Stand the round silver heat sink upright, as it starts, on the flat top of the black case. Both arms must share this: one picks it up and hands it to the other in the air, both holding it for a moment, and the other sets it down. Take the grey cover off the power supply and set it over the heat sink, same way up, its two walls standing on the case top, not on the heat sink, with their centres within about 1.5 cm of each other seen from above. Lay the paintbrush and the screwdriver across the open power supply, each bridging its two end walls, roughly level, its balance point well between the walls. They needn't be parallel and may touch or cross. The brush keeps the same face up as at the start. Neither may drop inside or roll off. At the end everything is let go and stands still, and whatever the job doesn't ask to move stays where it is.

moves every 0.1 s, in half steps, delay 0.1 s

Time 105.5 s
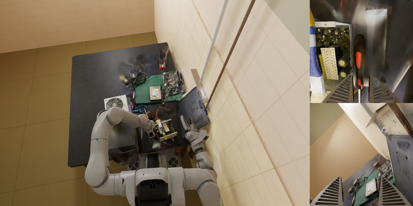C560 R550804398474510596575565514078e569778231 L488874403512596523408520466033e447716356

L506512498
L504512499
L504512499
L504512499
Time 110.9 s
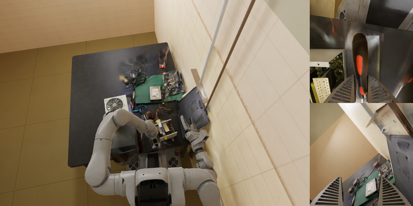C560 R550804398474510596575565514078e569778231 L490877388502598518406508466025e455716354

L496494471498500507490
L497496481
L494488487498498504490e491494502
L488480486500498506490e485488505
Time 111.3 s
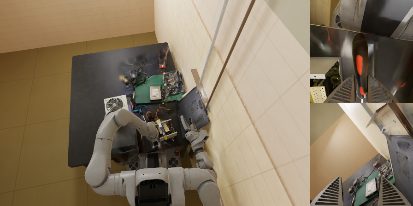C560 R550804398474510596575565514078e569778231 L490876383498599517406504467025e456715354

L484478487
L484476487500498506490
L488480495
L493478501
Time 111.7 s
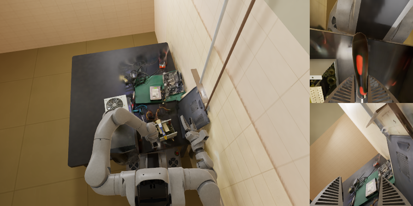C560 R550804398474510596575565514078e569778231 L487873381495599516406501466025e454712354

L494472502
L494466505
L495466507
L495466507
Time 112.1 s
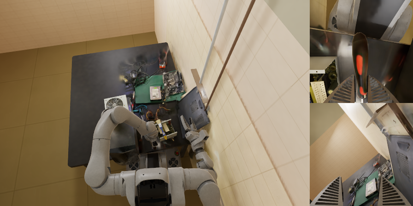C560 R550804398474510596575565514078e569778231 L486868381495599516406501466025e453707354

L495466504
L496470501
L498472504
L502470506500500497490
